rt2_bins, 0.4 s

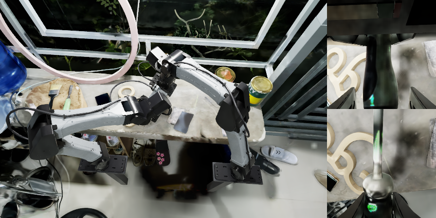R 292 70 171, 11 27 -96, -37 -88 -29, 27. L 229 94 173, 71 -5 -71, -37 -88 -31, 53. Camera -182 16 845, 50 3 -86, 7 -100 0

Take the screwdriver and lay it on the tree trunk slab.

0 128 128 128 128 128 128 219 128 128 128 128 128 128 125
